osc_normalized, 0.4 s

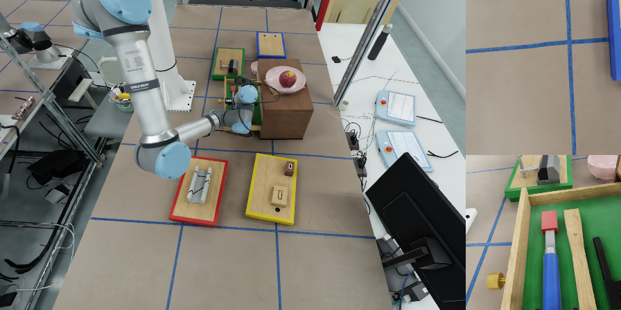R 393 -187 123, -17 62 -77, 98 7 -17, 33. L 458 829 232, -5 10 -99, -7 -99 -10, 88. Camera 415 -1131 1006, -2 57 -82, 100 5 1

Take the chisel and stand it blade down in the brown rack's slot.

[-0.016, 0.079, -0.045, 0.000, 0.000, 0.000, 0.25, 0.000, 0.000, 0.000, 0.000, 0.000, 0.000, -1.00]
